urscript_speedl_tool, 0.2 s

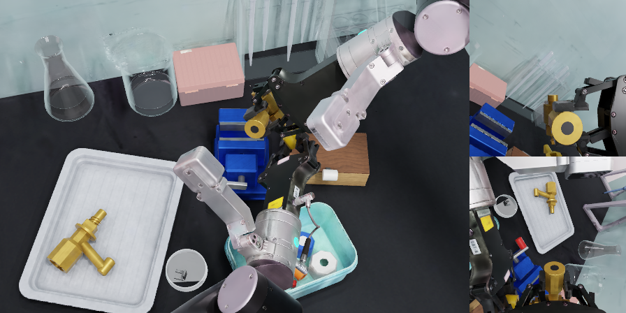R 35 631 450, -73 68 -6, -62 -63 47, 23. L 82 696 456, 20 17 97, 70 -71 -2, 21. Camera 852, 0 85 53, 100 0 0

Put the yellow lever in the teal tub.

speedl(in_tool([0.000, 0.000, 0.000, 0.00, 0.00, 0.00]), a=5) # right
rq_move(220) # right
speedl(in_tool([-0.057, -0.023, -0.099, 0.04, -0.39, 0.31]), a=5) # left
rq_move(235) # left
